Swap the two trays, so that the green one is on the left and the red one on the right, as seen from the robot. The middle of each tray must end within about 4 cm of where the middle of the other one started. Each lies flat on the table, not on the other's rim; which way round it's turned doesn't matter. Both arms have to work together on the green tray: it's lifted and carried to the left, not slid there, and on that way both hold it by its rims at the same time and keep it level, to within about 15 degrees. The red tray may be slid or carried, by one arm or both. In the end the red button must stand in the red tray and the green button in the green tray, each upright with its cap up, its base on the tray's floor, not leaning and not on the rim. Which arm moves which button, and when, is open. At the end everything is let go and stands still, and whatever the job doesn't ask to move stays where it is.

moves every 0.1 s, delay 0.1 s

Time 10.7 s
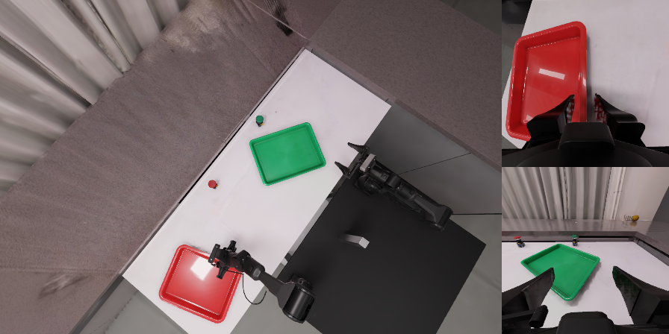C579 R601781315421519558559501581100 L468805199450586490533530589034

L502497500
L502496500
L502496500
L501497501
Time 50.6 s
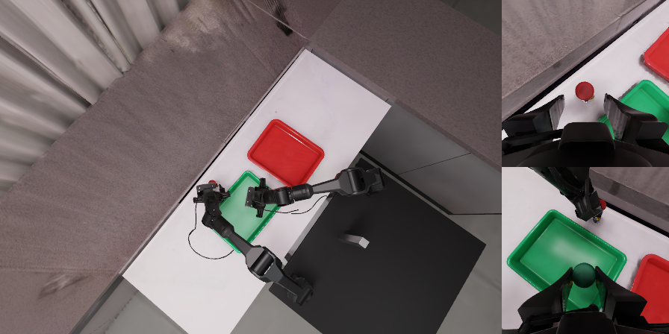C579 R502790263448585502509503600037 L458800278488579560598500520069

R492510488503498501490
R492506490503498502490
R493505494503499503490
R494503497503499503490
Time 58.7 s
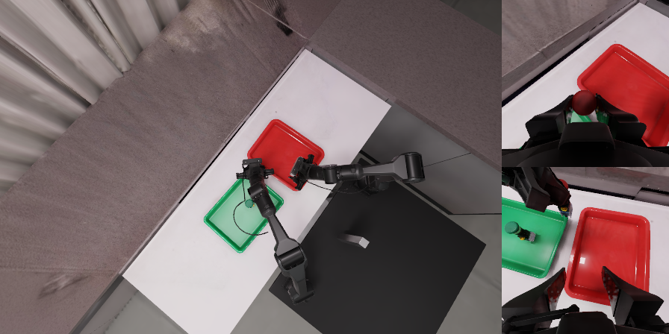C579 R549788297449584520541503591062 L507788302493579561599499514036

R532514528501506495500 L536503517
R532514528500506495500 L536502518501501502490
R533514528500506494500 L535501518501501502490
R533515528500506494500 L535501520502501503490
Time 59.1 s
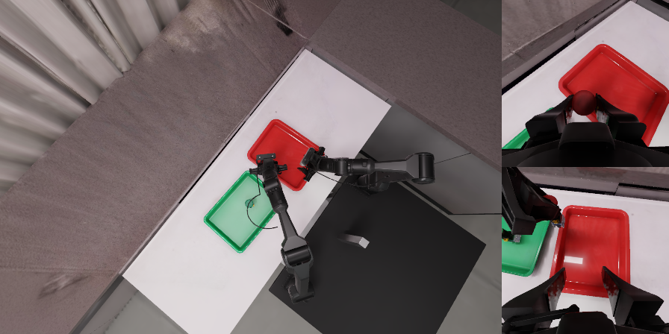C579 R559786306451583524549503587062 L521789307494580560599498512036

R533515527500506493500 L535502521502501503490
R534516528499506493500 L534509520501501503490
R534516527499506493500 L533516520
R534516527499506493500 L524528517
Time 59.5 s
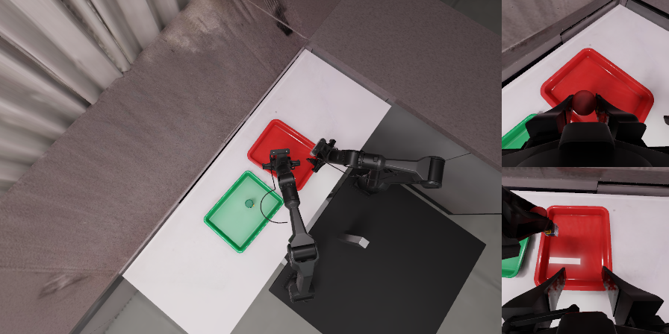C579 R569785316452583529556503583062 L534788312495579561599498511036

R533516526498506493500 L516537515501501503490
R533516527498505493500 L505541512501501503490
R533517526497505493500 L499544508501501503490
R530517523497505493500 L497537506500501503490
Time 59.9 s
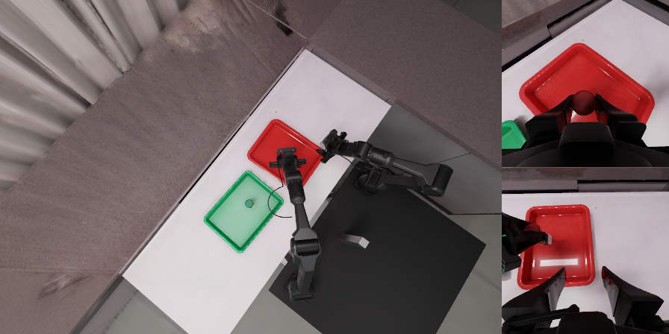C579 R580784326456583534563502578062 L541797315495579561599497511036

R526517521496505494500 L497528505501501504490
R516517512496503494500 L497517504501501504490
R507518505495500495500 L497510504501501504490
R502519500495500495500 L498508504501502503526
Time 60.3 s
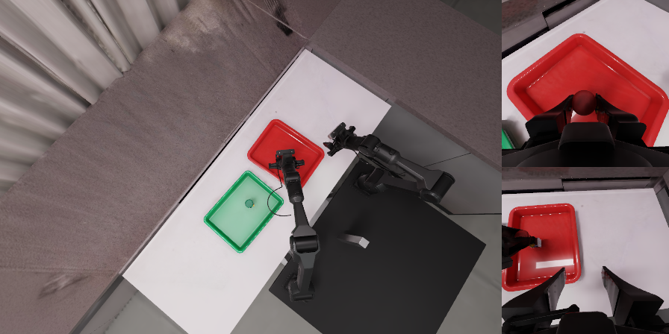C579 R588783332459583537567500575062 L540804316495579561599497512036

R500518499495499496500 L498508504501502503526
R500518499495500496500 L497508504501502504521
R500519499495500495500 L497508503500502503500
R499517499496500496500 L498508501499502503500
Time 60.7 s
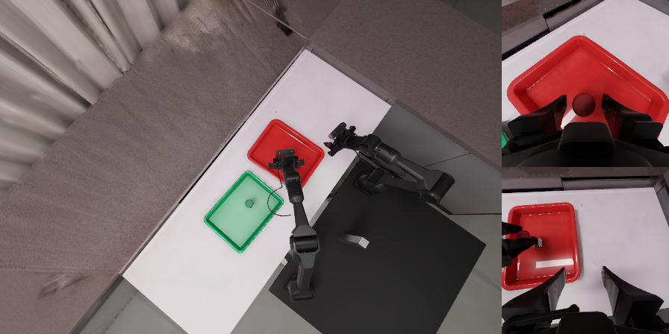C579 R588784332459584536566500575062 L540804316495578562599498512061

R499512500497500497500 L499506501
R499506500 L499502501
R499502501
L500498501
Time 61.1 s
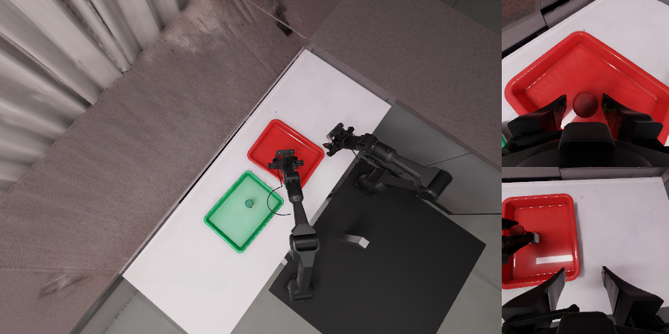C579 R589788332462586533566500575062 L540807316494579561599500510061

L501488493
L502479486
L502471482
L502467482
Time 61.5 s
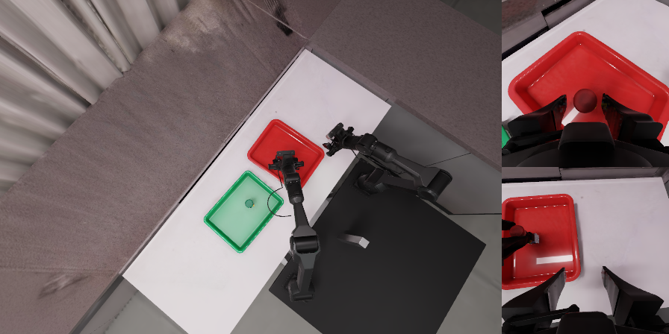C579 R588788332462586533566500575062 L540803314494579561599500510061

L502472484
L501483487
L501488488
L501490489
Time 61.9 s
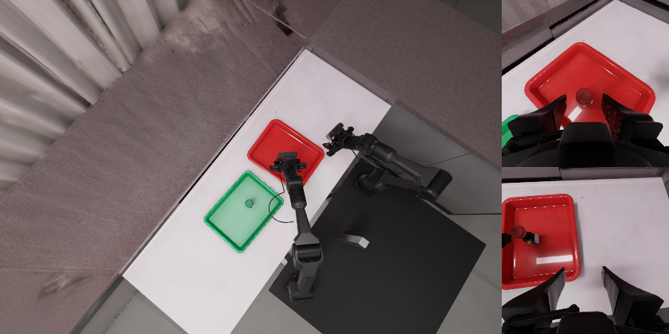C579 R588788332462586533566500575062 L541795311494578563600500510061

L501490490
L500490491
L500491492
L500492492
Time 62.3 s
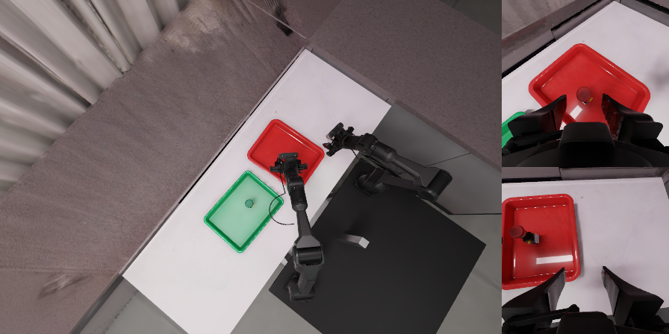C579 R588788332462586533566500575062 L541791310494578562600500510061

L500492492
L500492493
L500495494
L500497495
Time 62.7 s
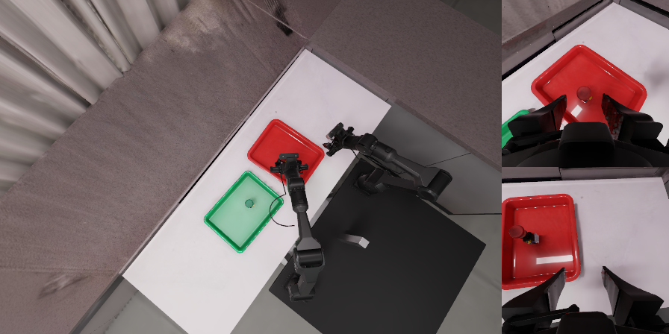C579 R588788332462586533566500575062 L541789308494578562600500509061

L500499496
L500499496
L500499496
L500499496
L500499497
L499500497
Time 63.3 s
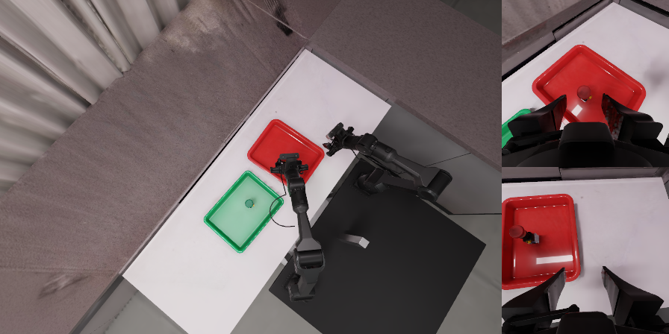C579 R588788332462586533566500575062 L541788308494578562600500509061

L499501498
hold
hold
hold
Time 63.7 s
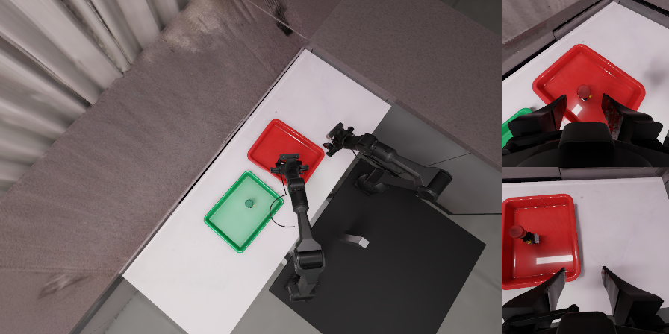C579 R588788332462586533566500575062 L541788307494579561600500509061

hold
hold
hold
hold
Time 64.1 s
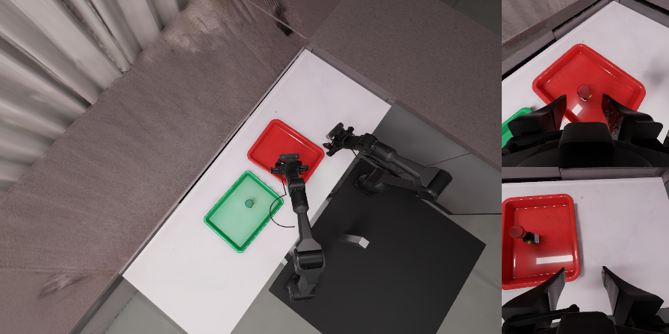C579 R588788332462586533566500575062 L541788307494579561600500509061

hold
hold
hold
hold
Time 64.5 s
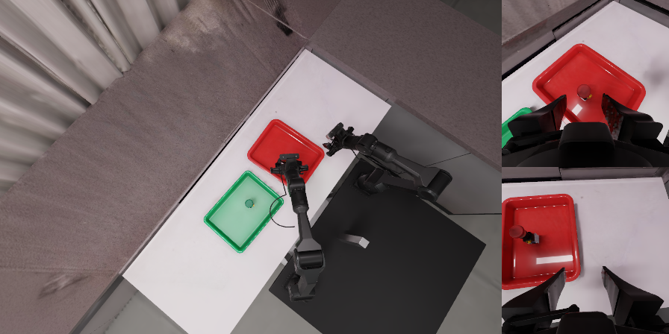C579 R588788332462586533566500575062 L541788307494579561600500509061

hold
hold
hold
hold
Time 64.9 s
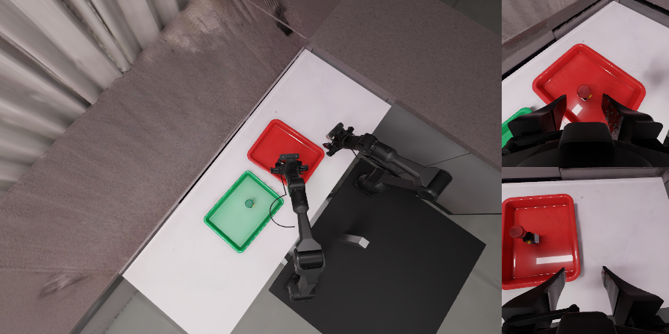C579 R588788332462586533566500575062 L541788307494579561600500509061

done
